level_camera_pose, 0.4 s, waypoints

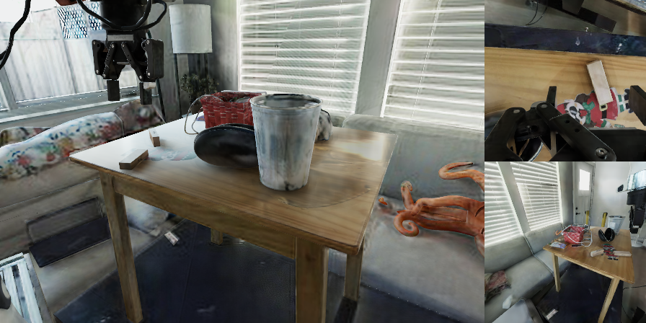R -202 99 517, -6 99 -12, -89 0 47, 75. Camera 231, -1 39 92, 100 1 0
R450525379494599488411500547075

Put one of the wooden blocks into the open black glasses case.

R444544388500600500401500515065
